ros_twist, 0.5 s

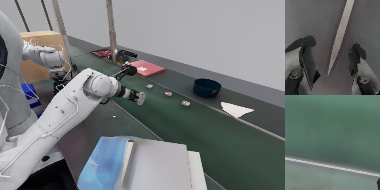R 460 -256 134, 81 10 -58, 14 -99 3, 120. L 210 70 44, -11 -36 -93, -96 28 0, 37. Camera 107 -687 484, 58 62 -53, 73 -68 1

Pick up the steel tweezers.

right_twist: {linear: {x: 0.000, y: 0.000, z: 0.000}, angular: {x: 0.00, y: 0.00, z: 0.00}}
right_gripper: {position: 0.120}
left_twist: {linear: {x: -0.012, y: 0.008, z: -0.038}, angular: {x: 0.05, y: -0.02, z: -0.48}}
left_gripper: {position: 0.036}
